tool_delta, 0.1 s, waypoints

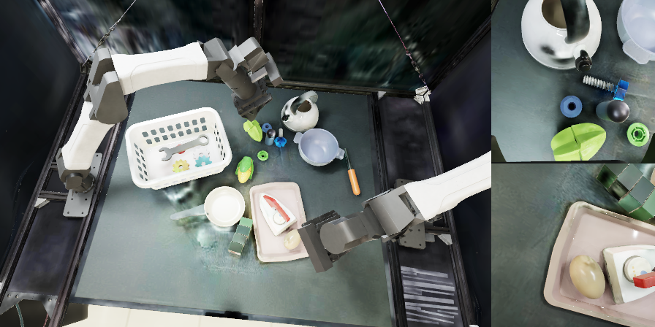R 207 742 134, -43 90 -4, -39 -14 91, 50. L 23 730 497, 49 87 6, 26 -8 -96, 41. Camera 832, 2 91 41, 100 -2 0

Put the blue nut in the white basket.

R500500501500500500501 L502499506499500499499
